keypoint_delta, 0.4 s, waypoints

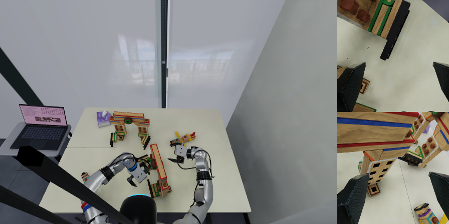R 32 797 446, -86 41 31, 15 -38 91, 69. L -117 877 326, 38 90 -23, -73 14 -67, 81. Camera 1000, 2 73 68, 100 -2 0

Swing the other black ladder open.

R500500500500502496501498504 L505510496491499496496504492
